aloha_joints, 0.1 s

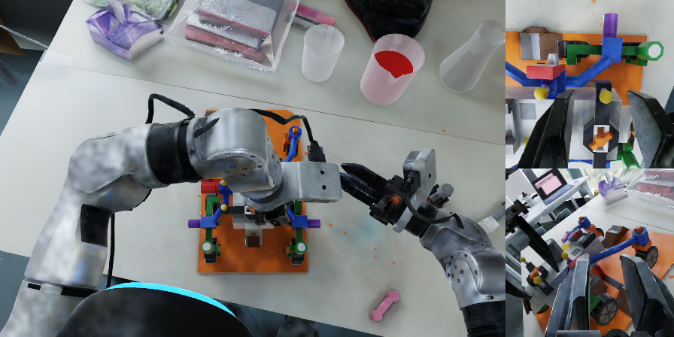R joints -20 -73 21 0 85 17 52, 306 -146 162, 49 86 -13, 75 -49 -45, 20. L joints -104 19 -59 13 -93 92 1, 247 -59 141, 5 -25 -97, -99 -16 -1, 37. Camera 83 -44 682, 37 6 -93, 16 -99 0
[-1.809, 0.329, -1.023, 0.219, -1.626, 1.598, 0.010, 0.45, -0.356, -1.278, 0.363, 0.007, 1.482, 0.298, 0.900, 0.25]

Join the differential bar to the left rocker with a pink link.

[-1.887, 0.458, -1.094, 0.176, -1.584, 1.540, -0.154, 0.95, -0.356, -1.278, 0.363, 0.007, 1.482, 0.298, 0.900, 0.26]
